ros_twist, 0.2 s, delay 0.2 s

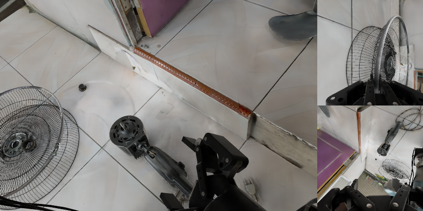R 126 77 491, 64 60 -48, -75 38 -54, 88. L 150 900 121, 62 -45 -64, 53 -36 77, 12. Camera -1 4 873, 51 25 -82, 13 -97 -21

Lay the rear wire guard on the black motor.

right_twist: {linear: {x: 0.000, y: 0.000, z: 0.000}, angular: {x: 0.00, y: 0.00, z: 0.00}}
right_gripper: {position: 0.088}
left_twist: {linear: {x: -0.008, y: -0.002, z: 0.122}, angular: {x: -0.09, y: -0.15, z: 0.00}}
left_gripper: {position: 0.000}
